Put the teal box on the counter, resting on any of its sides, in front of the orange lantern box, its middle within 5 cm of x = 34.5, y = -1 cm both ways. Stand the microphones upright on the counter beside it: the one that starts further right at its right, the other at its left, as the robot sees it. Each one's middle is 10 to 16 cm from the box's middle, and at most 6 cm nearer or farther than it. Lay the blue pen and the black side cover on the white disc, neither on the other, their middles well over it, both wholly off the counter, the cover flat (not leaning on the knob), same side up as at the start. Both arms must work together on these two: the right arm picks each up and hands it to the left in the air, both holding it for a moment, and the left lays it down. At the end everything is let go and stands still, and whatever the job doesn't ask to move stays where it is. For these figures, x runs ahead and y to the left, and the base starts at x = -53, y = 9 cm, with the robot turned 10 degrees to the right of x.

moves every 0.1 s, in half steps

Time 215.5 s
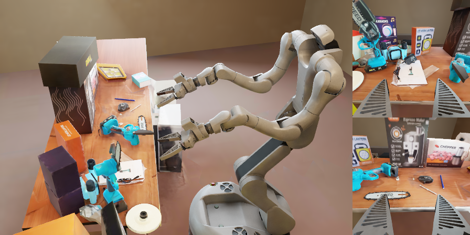C534 R474782705412547495494498600119e631757706 L483776584410543491489497599119e640757591 E500530

R516506505500492498471 L509498489500492502460 B500500502 E502499
R533510511501482494471 L518498478498484504460
R550518525503474492487 L529498467497476506460
R557522530505470490500 L536498461497470506485
R563526534505470490500 L540496458497468506494
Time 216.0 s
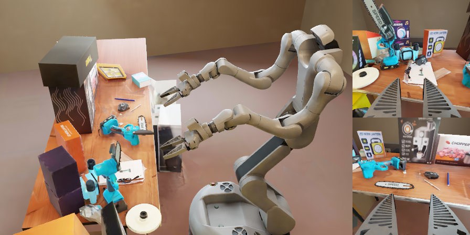C534 R484784708417551478474498597090e634759720 L489775576412539473471499596059e644759598 E500530

R563524534505470490500 L540496460497468506500
R563524532505468490500 L540496462495468508500
R561520532505468490500 L540496464495468508500e518506518
R536514525503482494500 L524502484500482504500e509504493
R532512523502484496500 L520504476498486502500
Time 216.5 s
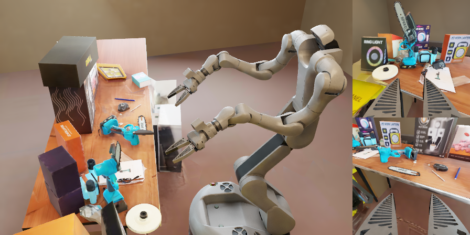C534 R497789713428557461452499588090e638758740 L497773567419534452449500586060e648761604 E500530

R539512514501480494500 L523500470496482504500
R538514522503482494500 L524500476498480504500
R521508514502490496500 L513502491500490502500e499500488
R517508510502490498500 L511502493500492502500e498500478
R520506506500488498500 L514498479496490502500
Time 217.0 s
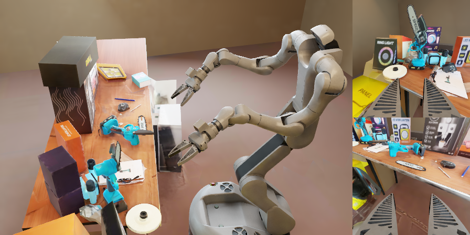C534 R504791716435560454441499581090e640755748 L501773562425531442439500579060e648761604 E500530

R520508506500490496500 L511500485498490502500
R516506505500492498500 L509500493498492502500
R514504503500492498500 L509498495498494502500e497498490
R514506503500492498500 L507498495500494502500e495498487
R514504505500494498500 L507498487498492502500
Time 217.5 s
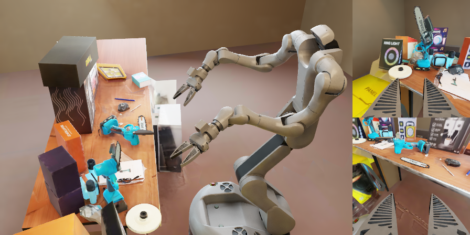C534 R507792718439562450437500577090e640753752 L504773560428530438434500575060e648761603 E500530

R514504503500494498500 L507496491498494502500
R510504501 L502496496
R504502498
R502500496
R502500496
R502500496
R502500496
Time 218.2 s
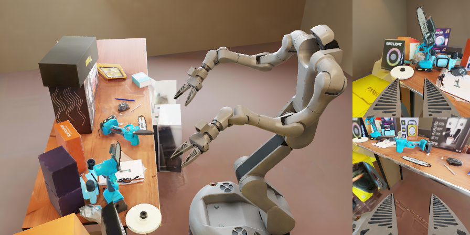C534 R508792719441562449435500576090e641752753 L504773559429529435432500574060e648761603 E500530

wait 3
B505499500
B510499499
B515498499
B519497499
B521496499
B522495498
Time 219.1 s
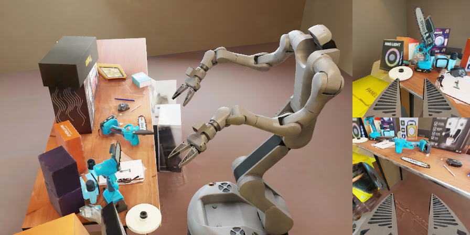C534 R505792718441562449435500576090e637752753 L501773559429529435432500574060e644761603 E500530

B522495498
B522495498
B522495499
B522495499
B522495499
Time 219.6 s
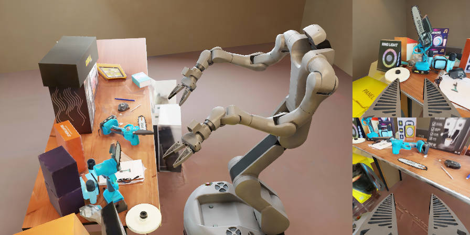C534 R499792719441562449435500576090e631752754 L495773559429529435432500574060e638761604 E500530

B522495499
B522495499
B522495498
B522495498
B522495498
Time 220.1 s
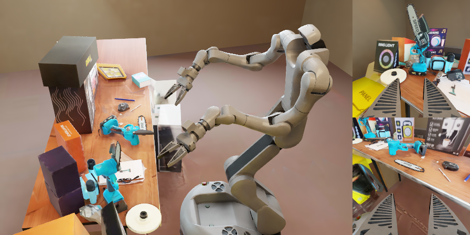C534 R493792720441562449435500576090e625752754 L488773560429529436433500574060e632761604 E500530

B522495498
B522495498
B521495498
B521495498
B521495498
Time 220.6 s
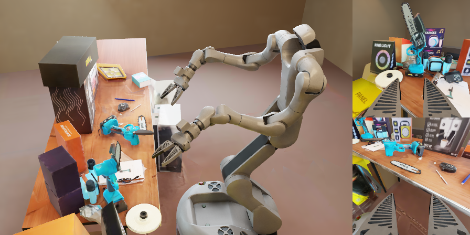C534 R487792721441562449435500576090e619752754 L482773561429529436433500574060e625761605 E500530

B522495498
B522495498
B522495498
B522495498
B522495498
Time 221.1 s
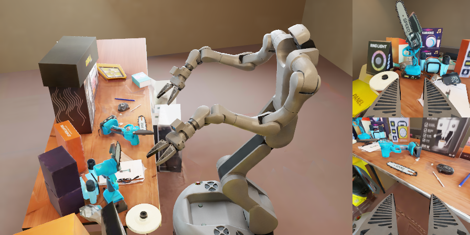C534 R481792722440562449435500576090e614752755 L475773562429529436433500575060e619761605 E500530

B522495498
B522495499
B522495499
B522495498
B522495498
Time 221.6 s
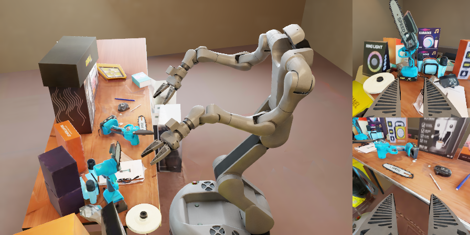C534 R475792722440562449436500577090e608752755 L469773563428529436434500575060e613761605 E500530

B522495498
B522495498
B522495498
B522495498
B522495498
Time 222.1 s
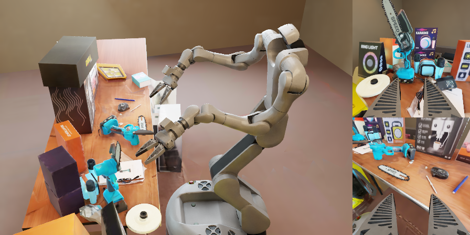C534 R470792723440562450436500577090e603752756 L463773564428529437434500575060e607761606 E500530

B522495498
B522495498
B522495498
B522495498
B522495498
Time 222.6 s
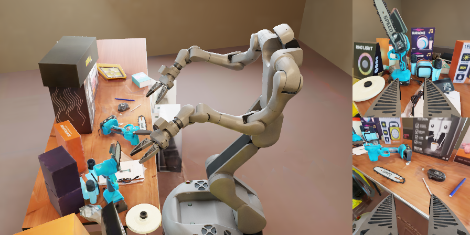C534 R464792725440562450436500577090e597752756 L456773565428529437434500575060e600761606 E500530

B522495499
B522495499
B522495498
B522495498
B522495498
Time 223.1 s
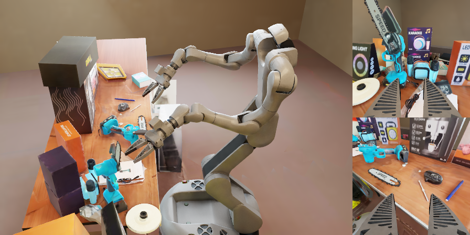C534 R458792726440562450437500577090e591752757 L450773566428529437434500575060e594761607 E500530

B522495498
B522495498
B522495498
B522495498
B522495498
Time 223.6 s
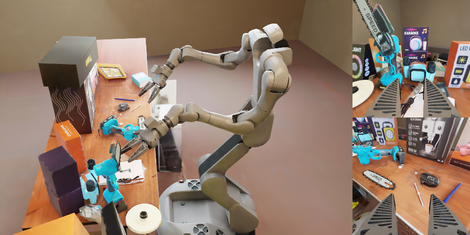C534 R452792727439562450437500578090e585752758 L443773568427529438435500576060e588761608 E500530

B522495498
B522495498
B522495498
B522495498
B522495498
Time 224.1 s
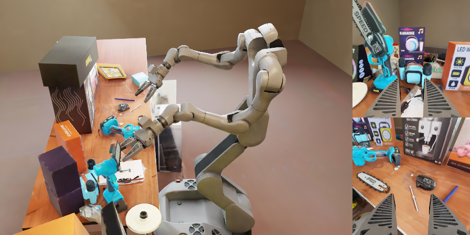C534 R447792728439562451437500578090e580752758 L437773569427529438435500576060e582761608 E500530

B522495498
B522495498
B522495499
B522495499
B522495498
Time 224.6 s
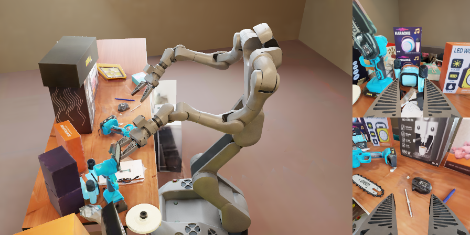C534 R440792729439562451437500578090e574752759 L430773570427529438435500576060e575761609 E500530

B522495498
B522495498
B522495498
B522495498
B522495498
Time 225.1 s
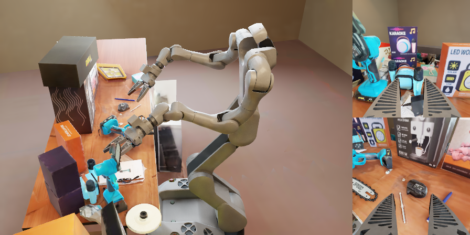C534 R435792730439562451438500578090e568752759 L424773571427529438436500577060e569761609 E500530

B522495498
B522495498
B517496499
B512497499
B507498499
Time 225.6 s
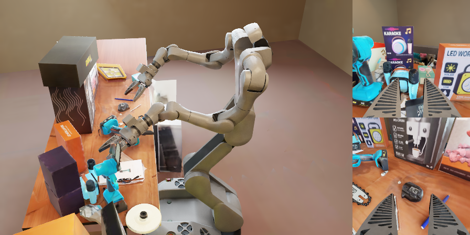C534 R430792731439562451438500578090e563752760 L418773572427529439436500577060e564761610 E500530

hold
hold
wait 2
R490514494500502500500 L488504493
R483528485498504500500 L477510487
R475536483500508500500 L463514476
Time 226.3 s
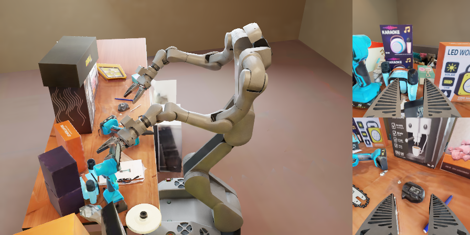C534 R428796729438562452439501579090e562753758 L415775571427529439436500577060e561760609 E500530

R471538483500508500500 L455516472502500500500
R477536487 L457512472
R480532493 L461506474
R488516499502502502460 L465506474
R492504502502502502460 L467506472
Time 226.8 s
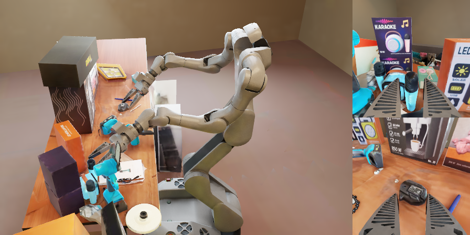C534 R424804726437562453441502581070e561755753 L406778564427530439436500577060e554757606 E500530

R496498504502500502477 L481502483502500500465
R498500504500500500482 L492498494502500500465
R498500506500500500482 L496500498500500500483
R498500504502500500483 L498500498500500500491
R498498504 L498500498500500500491
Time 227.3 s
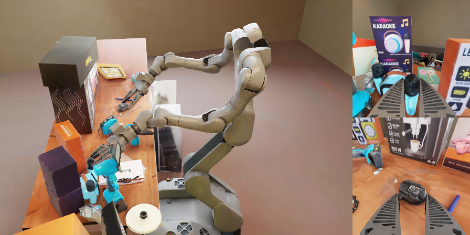C534 R424804726437562453441501581067e560755753 L405778563427530439436500577035e552755605 E500530

L500500500500500500491
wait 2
R500480500 L498482498
R500460500 L498462498
R498436500 L496440498
R498426498 L496430496
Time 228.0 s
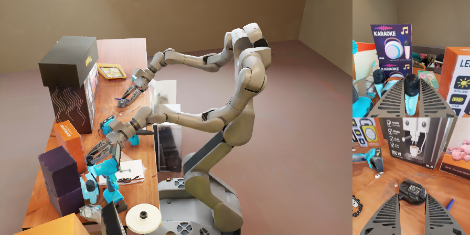C534 R424796727437563454441500581067e559754755 L404771562427530439436500577035e551755604 E500530

R498450498 L495430512500506502490e494496490
R500480498 L497436526500512502490
R502494496 L500460546498520502490
R502496496 L501484564498524502490
R502498496 L503502570498526502490
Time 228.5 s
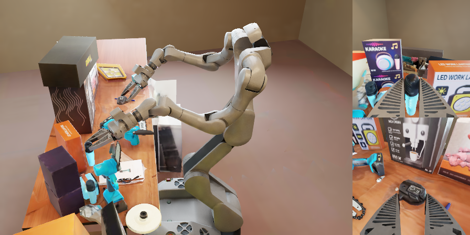C534 R423791727437562454441500581067e558753756 L403759573418528450448499585035e553756602 E500530

R502498496 L503508570498526502490
L499510570498524500490
L495512570498522500490
L489510570500522500490
L487510569500520500490
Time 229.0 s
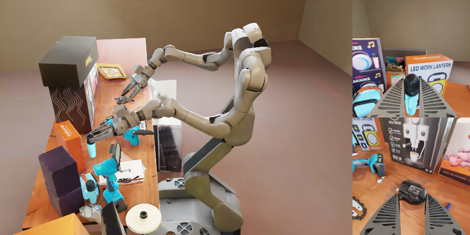C534 R424791726437562454441501581067e558753756 L401761590409527467466499594035e558758598 E500530

L485508569500518498490
L483512571500518498490
L481512569500518498490
L481508569500520500490
L481504569500520500490
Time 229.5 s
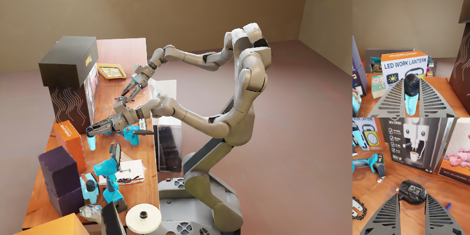C534 R424791726437562454441501581067e558753756 L396764607406528483482499598035e556757597 E500530

L481506567500518500490
L479504569500518500490
L479504569500518500490
L479504569500518500490
L481504569500518500490
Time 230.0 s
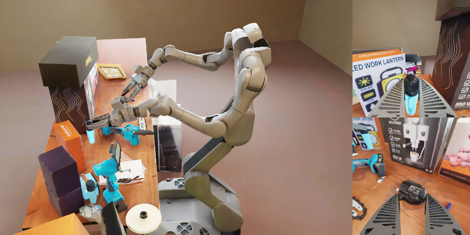C534 R424791726437562454441501581067e558753756 L392766624404529498498499600035e552754597 E500530

L481504569500518500490
L479504567500518500490
L479504567500518500490
L479504567500518500490
L486500541500512502490
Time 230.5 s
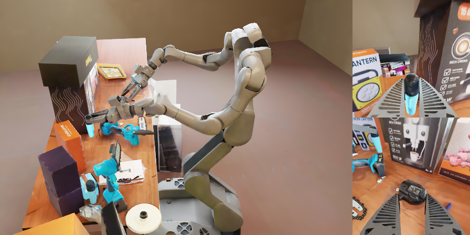C534 R424791726437562454441501581067e558753756 L387768640405530512513499599035e546751597 E500530

L488508531500508502490
L490520536500508500490
L490522538500508500490
L493508524
L497510514
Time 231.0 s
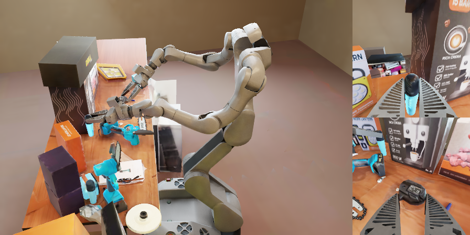C534 R424791726437562454441501581067e558753756 L385772646406530517518499598035e544749597 E500530

L498516510
L499520512
L500516510
L500512510
L500514510
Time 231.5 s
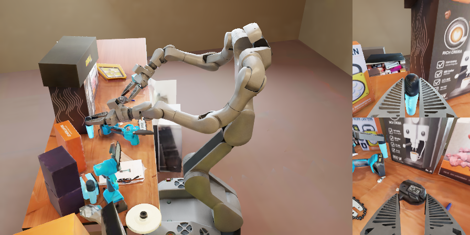C534 R424791726437562454441501581066e558753756 L385776647406530517518499598035e544749598 E500530

L500512510
L500512510
L500506508
L500502508
L500500506
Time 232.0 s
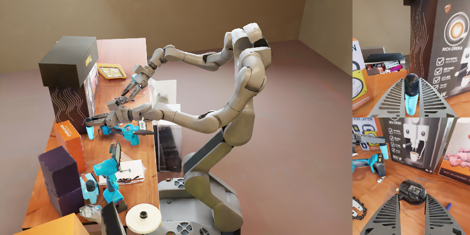C534 R424791726437562454441501581066e558753756 L385778647406530517518499598035e544749599 E500530

L502500506
L502500506
L502500506
L502500506
hold
hold
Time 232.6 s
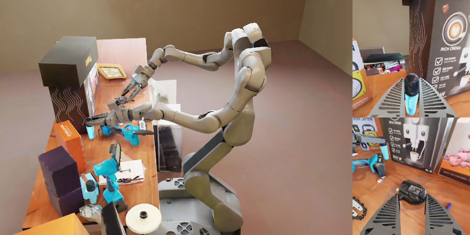C534 R424791726437562454441501581066e558753756 L385778648406530517518499598035e544749599 E500530

hold
hold
R503494482500494504490 L500500500500500500522
R508488466502486508490 L500500500500500500522
R512482449505478512490 L500500500500500500516
R517482441507476514490
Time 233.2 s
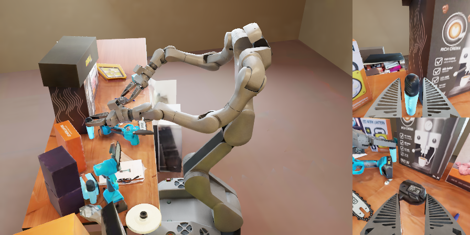C534 R425788718438559448433496574066e560753757 L385778648406529518518499598055e544750598 E500530

R517480441507474516490 L516490497
R517482443507474516490 L532478494
R515482443507474516490 L551476484498502498500
R515482441507474516490 L561474479
R513480443507474516490 L567478477492510500540
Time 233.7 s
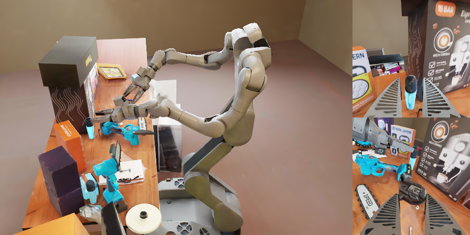C534 R430783703444553436419482556066e561753758 L395771647406529520521501598064e551753594 E500530

R511478442507474516490 L569484477486518503540
R511478444507474516490 L570490469478524503525
R511476444507474516490 L568492467474528503506
R511476444507474516490 L566492465472530505500
R509476442507474516490 L568492465472530505500
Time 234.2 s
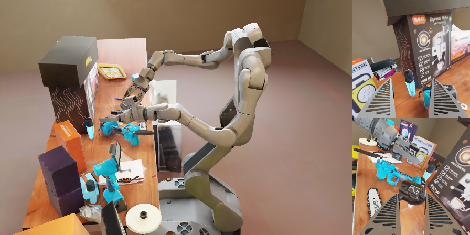C534 R434777687453550427412469535066e558752758 L411767643412530536543520588096e562750574 E500530

R509476442507474518490 L568490465474530507500
R509474444507476518490 L566486467474530507500
R511476442507476516490 L567488471472530505500
R509476440507474516490 L567486471472530505500
R509474440507474518490 L567486471474532507500
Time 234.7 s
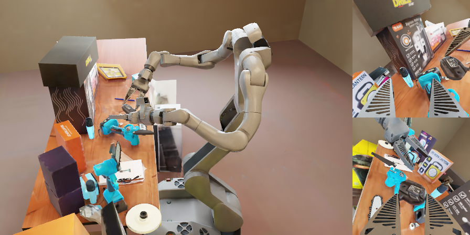C534 R438772672464548420412455513066e551750755 L428762636422535551562541567096e571737555 E500530

R507472442507474518490e460478498 L567488473474532507500
R509474440507474518490e458476498 L569490473472532505500
R503468446505476518490 L569488473472532505500
R507468442505474518490 L567488473474532507500e532438465
R509472440507474516490 L567490475474532507500e529442471
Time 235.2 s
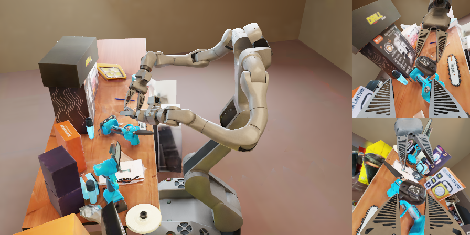C534 R442767656477548415418443490066e542746752 L445758631436544563574557536096e578722544 E500530

R500480464504486510490e468478496 L541500482484518503500
R500486468502492508490e478480503 L520508495488512501500
R500488468502492508490 L514512505488512501500
R504486462502492508490 L508506506488514503500
R502492468502496504490 L494504508492508502500
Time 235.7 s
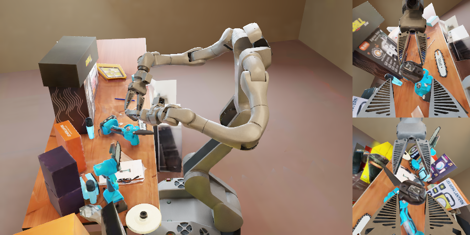C534 R444764647482548414423439482066e537743750 L451761632443550565577561520096e578717542 E500530

R501498474 L484504509
R499500480e494492508 L480502509
R499502484e495490512 L482502505
R496496492 L484502503
R498496490 L486502503
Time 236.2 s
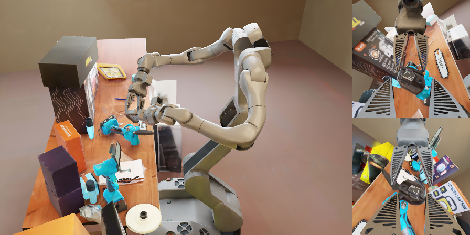C534 R445764643482548414423438481066e536742750 L448763635444551566577562518096e575719543 E500530

R501498488 L486502503
R499500488 L484502503
R498500490 L486502499
R496502494 L490498496
R496502498 L492498496
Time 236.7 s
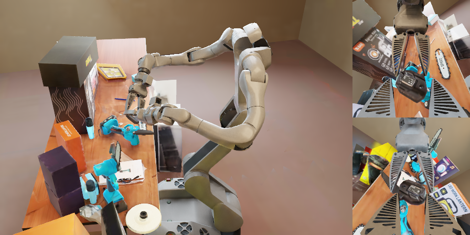C534 R446763641482548414423439481066e536742749 L447764636444551566577562518096e573720544 E500530

R494502500 L494498496
R494502502 L494498494
R494504502 L494498494
R496504502 L494498496
R496502502 L496498496
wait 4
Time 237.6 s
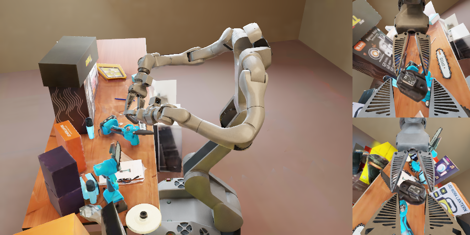C534 R445764641482548414423438481066e536742749 L446764636443551565576562519096e573720544 E500530

L500500500500500500460
L500500500500500500460
L500500500500500500479
L500500500500500500482
L500500500500500500482
L500500500500500500482
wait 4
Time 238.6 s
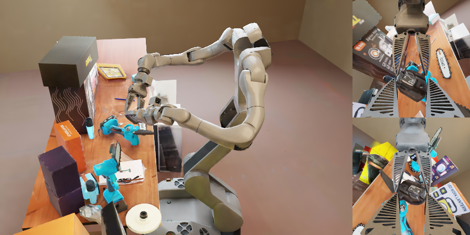C534 R445763641482548414423438482066e536742749 L446764636443551565576562519076e573720544 E500530

R500502500500500500529
R500502500500500500529
R500500500500500500522
hold
hold
